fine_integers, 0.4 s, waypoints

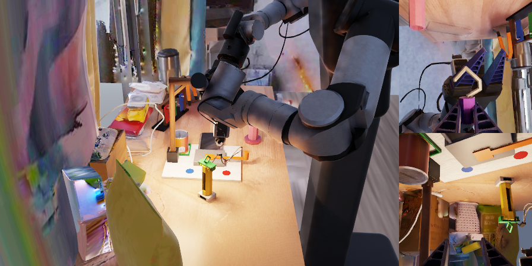R 350 -64 170, 33 67 -67, -90 44 0, 33. L 313 19 235, 0 -86 -51, 100 -1 2, 15. Camera 296 1116 759, 7 -86 -51, -100 -7 0
35044,-6412,17016,-12529,20099,5534,3312,31270,1894,23549,16053,15649,-8974,1454

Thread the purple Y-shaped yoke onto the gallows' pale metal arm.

35029,-6402,17008,-12534,20098,5546,3376,32071,1860,23508,16067,15641,-8971,0
